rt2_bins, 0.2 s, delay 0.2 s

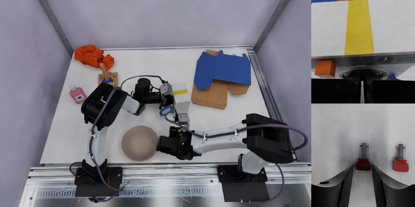R 154 -43 18, 69 -2 -72, -2 -100 0, 31. L 340 -43 56, 11 -98 -19, -99 -11 -3, 0. Camera -137 47 855, 50 1 -86, -1 -100 -2

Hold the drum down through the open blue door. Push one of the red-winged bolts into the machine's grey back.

0 128 127 128 128 128 128 180 128 128 128 128 128 128 255
